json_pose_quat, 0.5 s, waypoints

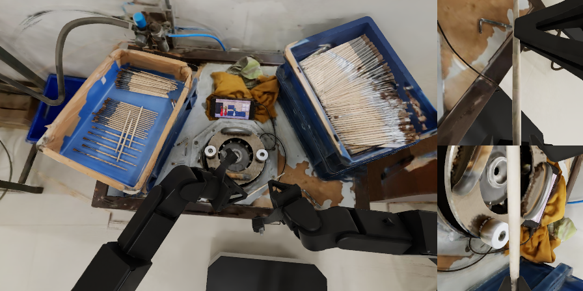R 571 142 194, 66 39 -64, 52 37 77, 3. L 539 223 199, -1 -81 -58, -61 -46 65, 20. Base. Camera 456 282 886, 29 2 -96, 9 -100 1
{"right": {"position": [0.571, 0.142, 0.194], "rotation": [0.218, 0.428, 0.798, 0.364], "gripper": 0.003}, "left": {"position": [0.539, 0.223, 0.199], "rotation": [0.434, 0.841, -0.289, 0.146], "gripper": 0.020}, "base": [0.000, 0.000, 0.000]}

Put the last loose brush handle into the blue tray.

{"right": {"gripper": 0.000}, "left": {"position": [0.535, 0.207, 0.183], "rotation": [0.435, 0.843, -0.286, 0.138], "gripper": 0.021}}
